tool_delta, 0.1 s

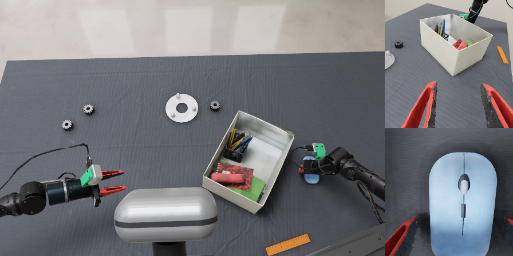R 450 1189 376, 1 98 18, 100 0 -4, 81. L -217 922 264, 89 34 29, 35 -11 -93, 39. Camera 1208, 0 90 43, 100 0 0

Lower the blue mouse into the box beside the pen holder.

R500501504500500501495 L500500500500500500501
